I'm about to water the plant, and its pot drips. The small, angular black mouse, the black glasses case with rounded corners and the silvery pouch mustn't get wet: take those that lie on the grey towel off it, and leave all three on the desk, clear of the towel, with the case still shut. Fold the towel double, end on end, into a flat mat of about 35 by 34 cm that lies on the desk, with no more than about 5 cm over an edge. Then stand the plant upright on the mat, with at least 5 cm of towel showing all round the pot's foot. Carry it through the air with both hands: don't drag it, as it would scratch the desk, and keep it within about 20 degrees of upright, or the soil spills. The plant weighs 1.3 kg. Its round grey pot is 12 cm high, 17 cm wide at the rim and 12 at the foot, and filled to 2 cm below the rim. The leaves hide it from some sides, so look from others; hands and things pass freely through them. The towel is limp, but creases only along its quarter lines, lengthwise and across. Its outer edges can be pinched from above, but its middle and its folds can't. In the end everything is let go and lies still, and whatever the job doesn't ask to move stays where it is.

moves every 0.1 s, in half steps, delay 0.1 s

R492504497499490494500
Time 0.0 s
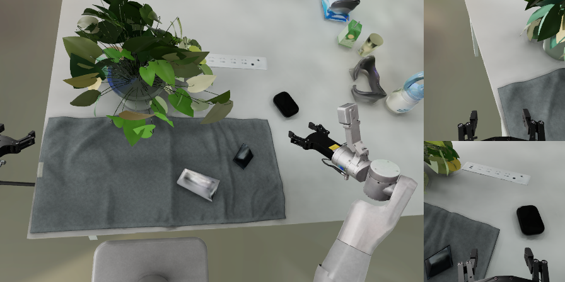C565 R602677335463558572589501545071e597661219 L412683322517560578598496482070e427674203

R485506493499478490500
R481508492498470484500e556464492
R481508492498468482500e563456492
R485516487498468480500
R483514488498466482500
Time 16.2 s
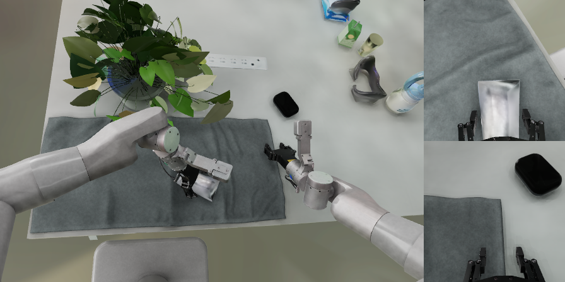C565 R594709333491570571599500512046e628607236 L532708298549585483465501407070e433637270

hold
hold
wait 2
R502500500500500498460 L502502498500500500460
R502500500500500498460 L500502500500500500460
R500500500500500500468 L500500500500500500460
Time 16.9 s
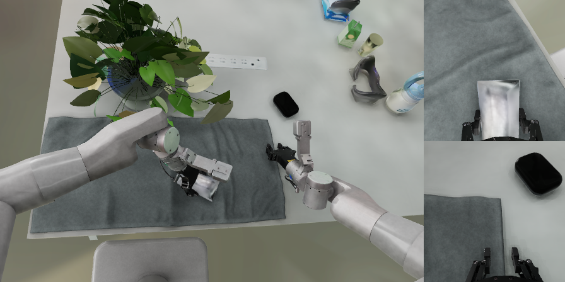C565 R594709333491570571599500513012e628607237 L533708298549585483464501407056e433637270

R500500500500500500488 L500500500500500500460
R500500500500500500492 L500500500500500500460
R500500500500500500492 L500500500500500500460
R500500500500500500492
hold
R500472500 L498472500500494500490
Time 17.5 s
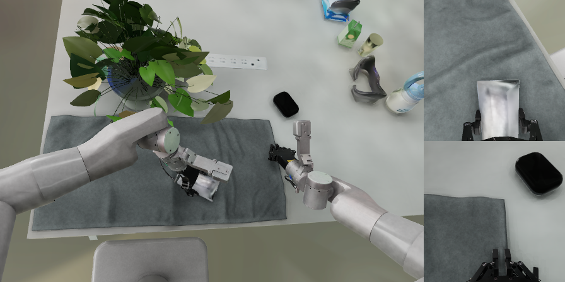C565 R594709333491570571599500513009e629606235 L533708298549585483464501407056e432637270

R500444498 L496444500500490500490
R500424502502502504492 L483434512500486500490
R502422504503502506492 L468438517502482500490
R502422504501500506492 L448460521502478498490
R502422504501500506492 L438476520502478498490
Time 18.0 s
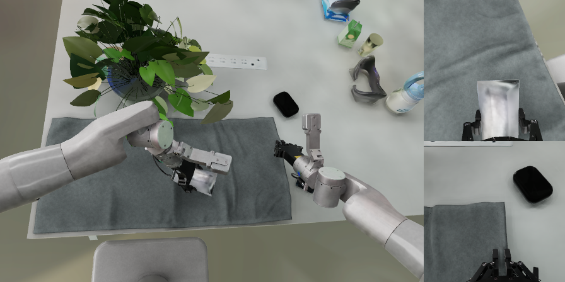C565 R594694332489571570599502513009e631602228 L526695300551586490478501402056e424635268

R500420504503502506492 L430492521500478500490
R500422502503502508492 L432496519500480500490
R498422502503500508492 L430498521498478500490
R500422504503500506492 L430498521498478498490
R496420504503500506492 L432496521500478498490
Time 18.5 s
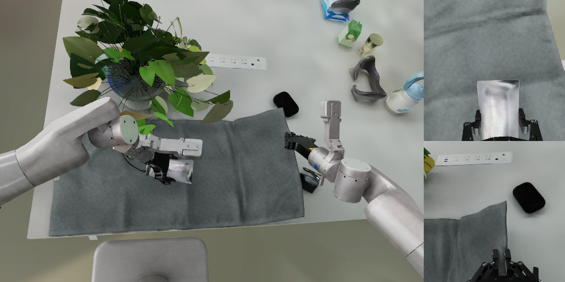C565 R593676331486570570599508512009e632598218 L508695305552585499498501400056e410635261

R492420503503500508492 L430498519500478500490
R486422501503500508492 L432498519500478500490
R482424502503500506492 L430498521500478500490e462510460
R474426503502500504492 L432498521500478500490e466508459
R470428501503500506492 L432498521500478498490
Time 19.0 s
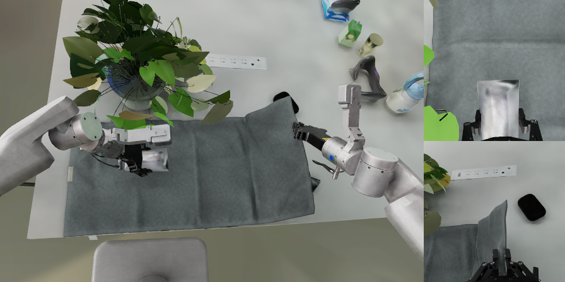C565 R590658331482570569598514512009e632597214 L491694311551586510517501402056e399636252

R462432500503500506492 L432498525500478500490
R460436498 L430498527500478500490
R450440499502498504492 L434498527500478500490
R445442497503496506492 L433498529500478500490
R441448498 L435498533500478500490
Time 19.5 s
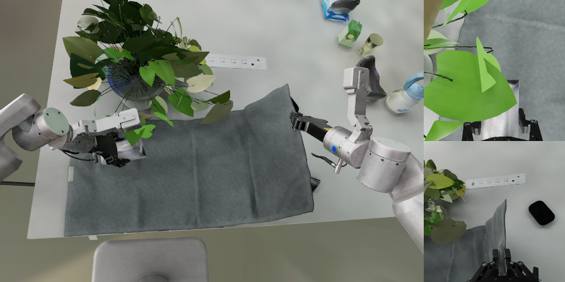C565 R579644330479569569598519511009e632598215 L474694317548586519536501407056e393635245

R438454498502498504492 L433500537500478500490
R429462497503498506492 L436500539500478500490
R429466497 L436500543500478500490
R427472495502496504492 L442500544500478500490
R423474496502496504492 L444500546500478500490
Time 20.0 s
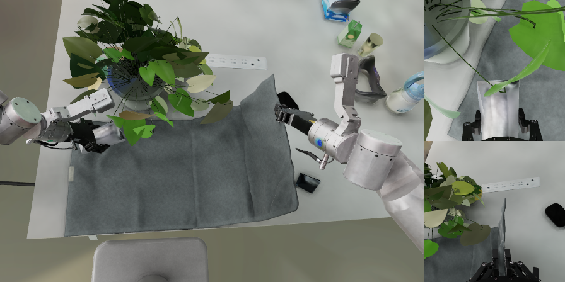C565 R564635329477567570597522511009e631597224 L458694327543586528553501415056e390634242

R425480495500498504492 L450500547500480500490
R421480494500496504492 L457500549500480500490
R423484494500496504492e484518560 L465496548500482498490
R423486494503496506492e480524564 L467496548502482498490
R420506488497498506492 L469496547502482500490
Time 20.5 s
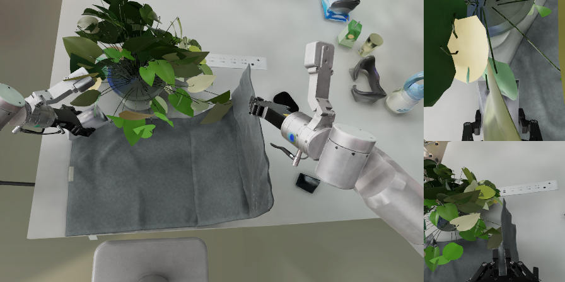C565 R546630328474565571596526511009e628598238 L447695339538586535567501426056e392635244

R420508488496498504492 L474498545500484500490
R417498490501496506492 L478496544500486498490
R421498490500496504492 L478496544502486498490
R421500490500496504492 L480496544502486500490
R421500490 L484496542500488500490
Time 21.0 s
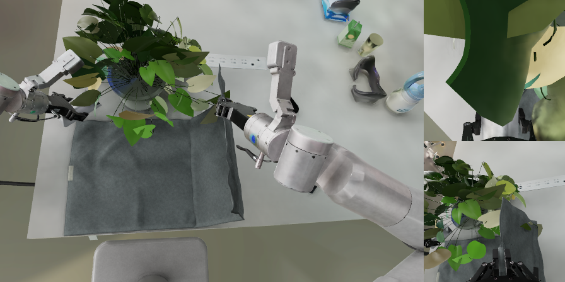C565 R528631326472565570595529511009e620601253 L441696349533586540576501435056e396636248

R423502490498496504492 L488494539500488500490
R420504488 L488496537502488500490
R422506488500498504492 L490496537502490500490
R422508488 L489496535500490500490
R424512488500498504492 L491494535502490498490
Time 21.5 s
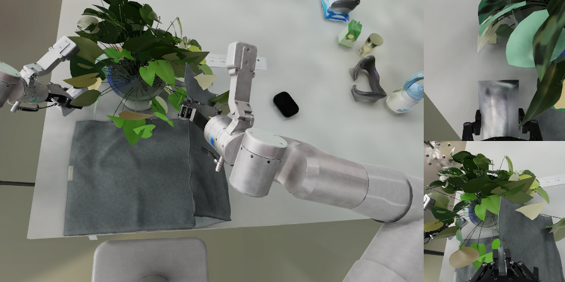C565 R510632324470565570594532511009e608603268 L437696358529586543582501443056e401636253

R424514488 L491498531502492498490
R424520486498496504492 L491498531500492500490
R424522486 L493496531500492500490
R430528487498498504492e441490534 L497496528502492500490
R430532487e443486530 L494500525502492500490
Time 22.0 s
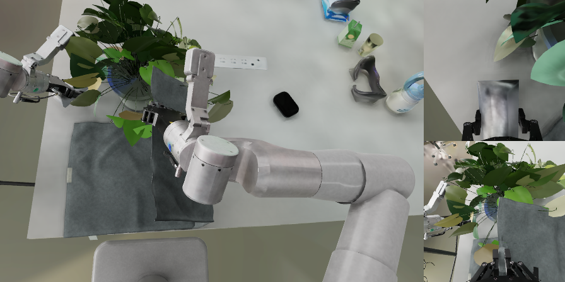C565 R492637322467564570593536511009e593605278 L435697365525586545586501449056e405635258

R437532492500498502492 L496502522502494500490
R437536492 L494502523500494500490
R441546490498498504492 L496504521500494498490
R441550490e447500517 L498506518502494498490
R445554491498500502492e447496515 L497510514502494500490
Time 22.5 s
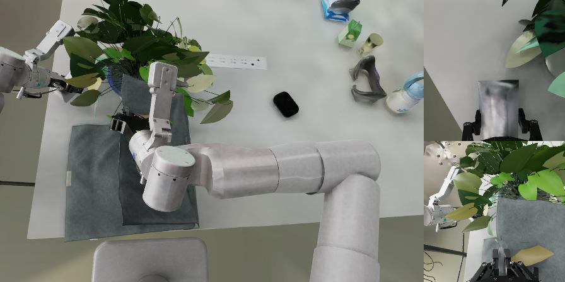C565 R478648320465563569591539511009e580607283 L433699369523586546589501454056e409635261

R449548495500500502492 L499512512500494500490
R451552493 L501514508500494498490
R453558491498498504492 L501512508
R455562490e454512505 L501512506500496500490
R459566492e454510505 L500512504500494500490
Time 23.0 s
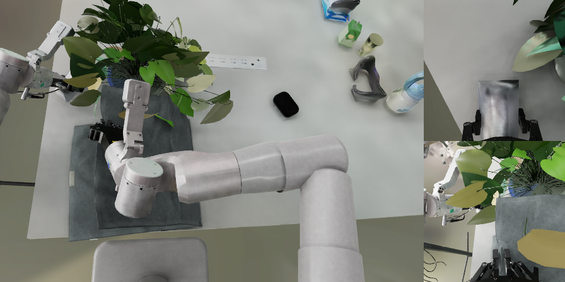C565 R466661319463562569590542511009e568610285 L433702371520586547591502458056e412636262

R459560496500500502492 L502512504
R457560494 L500514502500496498490
R461566490498498504492 L502512502
R463564492 L504510502500496500490
R467568493 L502510502
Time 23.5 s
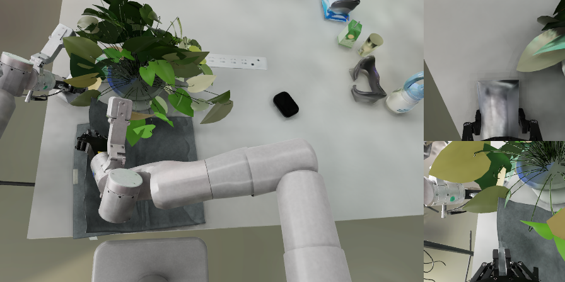C565 R456676319461560570589544512009e558617284 L432706372518586548592502461056e414637263

R467568491498500502492 L504510500
R469568491 L500508500
R473570493 L500508502
R483544494 L502504502
R487538493e492542481 L502504500
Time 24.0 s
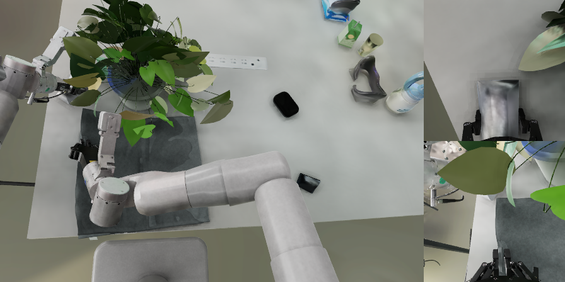C565 R450691319460560569589545512009e551627281 L433708372518586548592502462056e415638263

R483540496498500502492e492548477 L502504500
R487550491 L502504502
R491530493
R493522493 L500500502
R493526493 L500500502
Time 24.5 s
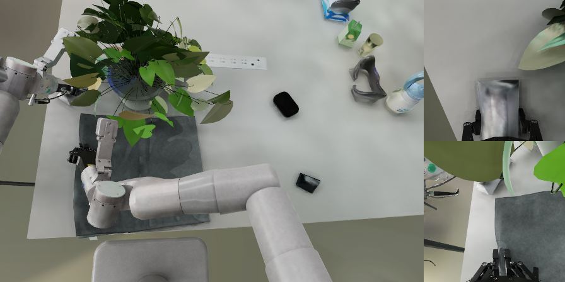C565 R447697319460560569588546511009e549634277 L433709372518586548592501462056e415638263

R493528493e498532480
R493522493e500534480
R497522492 L502500502
R497520492 L500502500
R497520492
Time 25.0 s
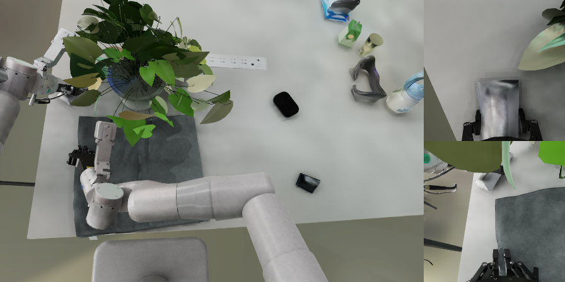C565 R446701319460560569588546512009e548638275 L433709372519586548592501462056e416638263

R497520492
R497518492 L500502500
R497514494e501518488
R499508494e503516490
R501508494
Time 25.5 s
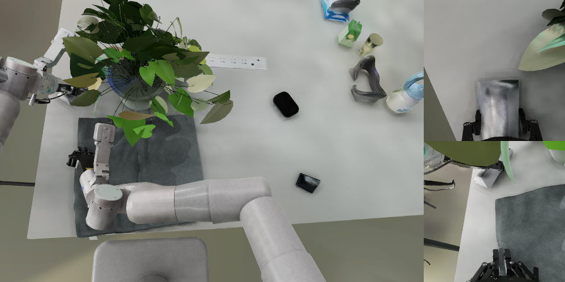C565 R445704319460560569588546512009e548640273 L433709372519586548592501462056e416638263

R502506496
R502506496
R502506496
R502506496
R502504496
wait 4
R500500500500500500528 L500500500500498500515
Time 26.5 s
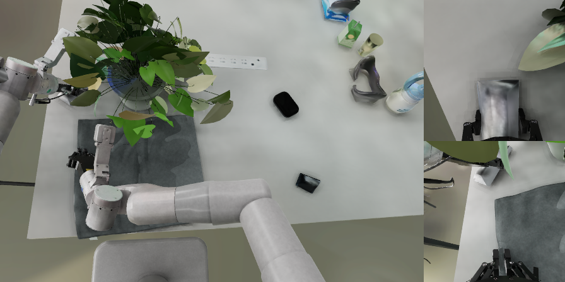C565 R445704318460560569588546512009e548640273 L433709372519586548592501462056e415638263

R500500500500500500528 L500500500500498500515
R501462506502500500521 L502466498500500498512
R503426510502498498505 L502428500
R515406527500494496500e537470524 L505406508504498496500
R530404543497494494500e549466525 L511406509503498492500
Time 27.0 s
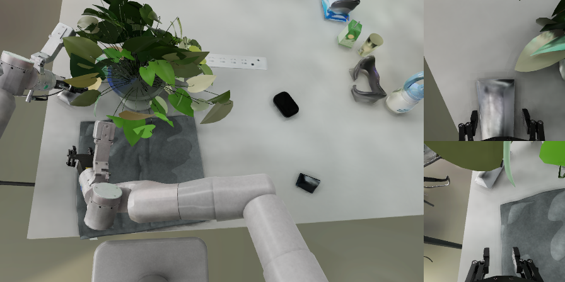C565 R449693319461564566590542512035e552636276 L434697371520586548593499463069e413636262

R542424554498496496500 L517418508503498490500
R539440552500496496500 L521424508503496492500
R541452550499496494500 L527432507501496492500
R541452550501496494500 L529436507503498492500
R541452552502496496500 L529444507503498492500
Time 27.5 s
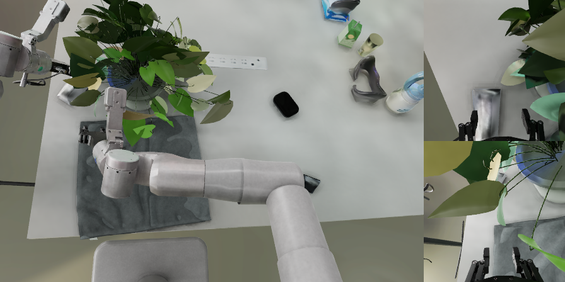C565 R458683329462568562591538515035e562629280 L440682372525584549593493465069e412633263

R539452550500496496500 L529452507501498494500
R541454550499496494500 L531458507501498494500
R541454552499496494500 L533460507501500494500
R544460554499496494500 L531470505502500496500
R546464556499498494500 L525476506502498498500
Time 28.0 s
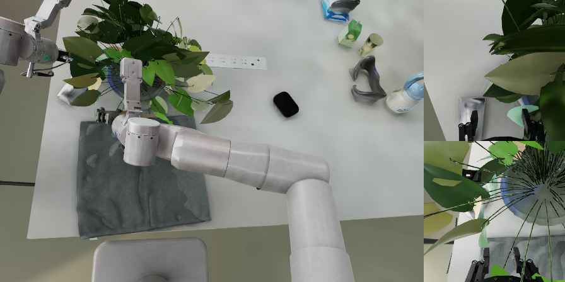C565 R469675340463573558593533518035e570621282 L448672373530581550593487466069e413631265

R548472555499498494500 L526486503502498498500
R548476557500496496500 L527490505502498498500
R550482557499496494500 L530496503
R552486557499498494500e516496496 L528500501500500496500
R548488555499498494500e512500497 L524502502
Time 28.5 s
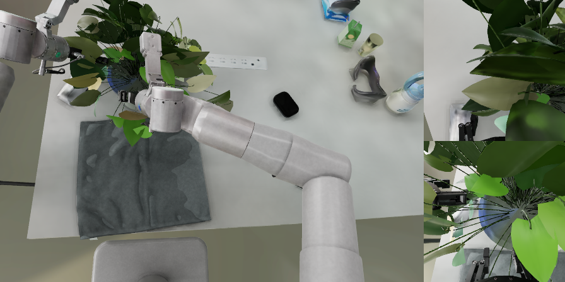C565 R481671352465576555594527521035e576616283 L455671374531580551593485467069e415630267

R548494554497498494500 L520504502500498496500
R548496554497496494500 L518506502e498492502
R550492557499496494500 L518508500e494488503
R547496552499498494500 L502506504500500502500
R541498544500498496500 L504504504
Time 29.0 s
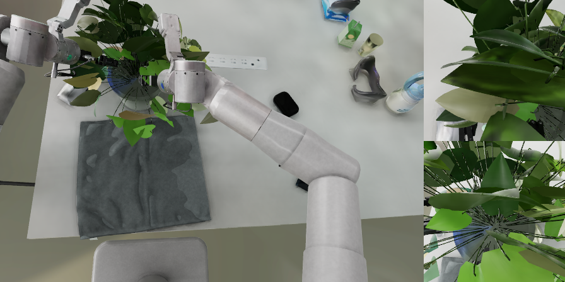C565 R493672364468580550594523524035e577614283 L460673375533580550593482467069e416630267

R530498535500498496500 L504504502
R518496522e494502501 L504502502502498498500
R510496517e494506501 L502502502
R507502513500498500500 L504502500e488482501
R512504515500498498500 Le486476503
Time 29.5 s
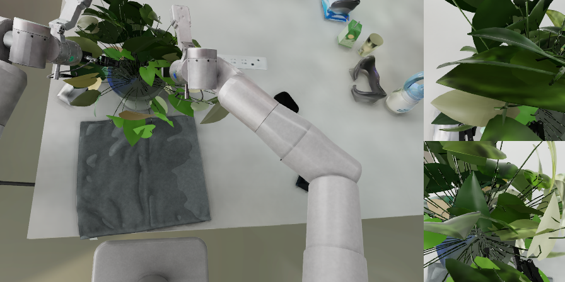C565 R499673370469581549595521524035e577614283 L462674375535579551592479468069e416630267

R507500513 L490500503
R503498512500498498500 L496498502
R503498512
R503496512 L500500502
R505496510 Le492482503
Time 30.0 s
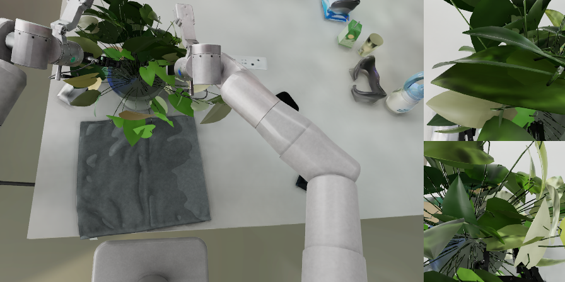C565 R501675372469582548595521525035e576613284 L461674375534579551593481468069e414628267

R503496508500498498500 Le490478503
R501496506 L490498503
R496494504 L494498503
R494494503
R494494503
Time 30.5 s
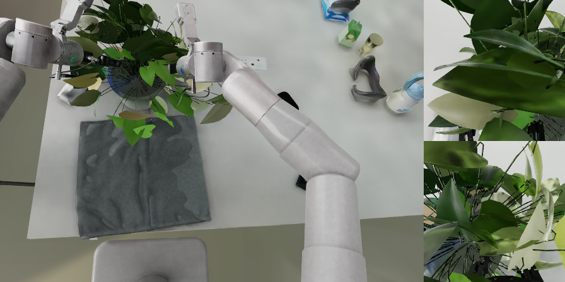C565 R502675373470583548595520525035e576613284 L461674375534579551593482468069e413626268

R496494502
R496494502
R496496502
hold
hold
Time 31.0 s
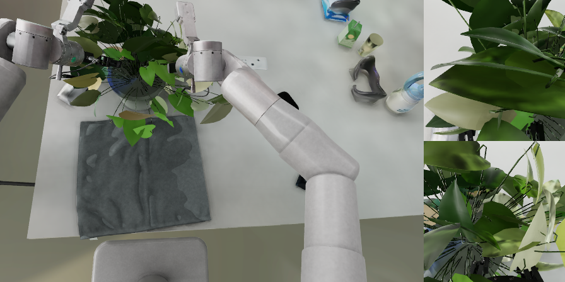C565 R502674373470582548595520526035e575613284 L462674375534579551593481468069e413626268

hold
hold
R498516504502500500515 L502518504500500500481
R495532507502500500515 L505532508500500500481
R496536502498500500509 L508534503498500500488
R496530502 L508528501
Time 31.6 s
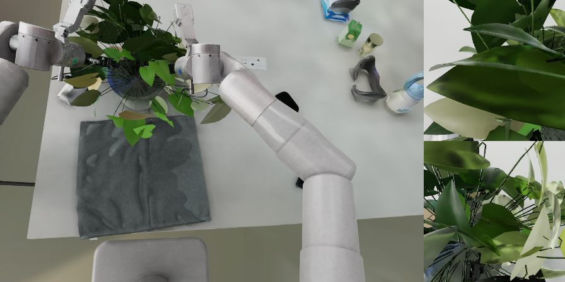C565 R501678374469582548594520526049e574614284 L462678376533579552593482468051e414626268

R499524506 L508524503
R496522502 L506522501
R498518502 L506520499e502490504
R498516502 L504516502e500488504
R498514502 L496512504
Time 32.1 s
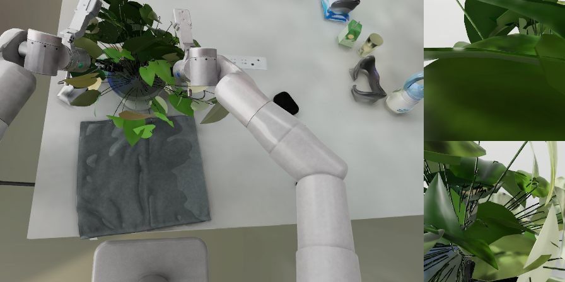C565 R501683376470582548595520526049e571616284 L463683377534579551593481468051e416626269

R498514500 L502512504
R498514500 L506514501
R498512500 L506510499
R498506500 L504506498
L504504498
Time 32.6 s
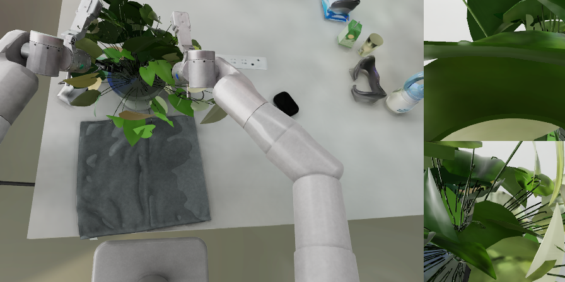C565 R500685376470582548595520526049e570616284 L463684378533579551593481468051e417625270

L504504498
L504504498
hold
hold
R500502500500500500460 L500500500500502500460
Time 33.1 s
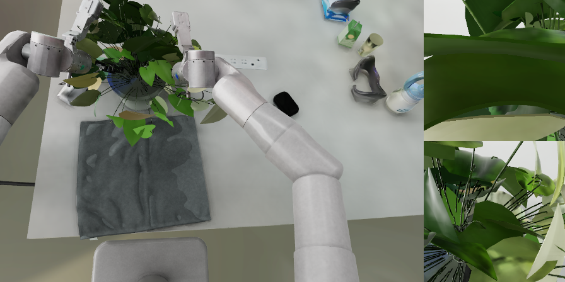C565 R500685376470582548595520526049e570616284 L463685378533579551593481468051e417626270

R500502500500500500460 L500500500500502500460
R500500500500500500464 L498498502500500500462
R504500500500502498483 L500496502500500500481
R504500502500502500483 L498498502500500500483
R502500502500500500483 L496498500500500500483
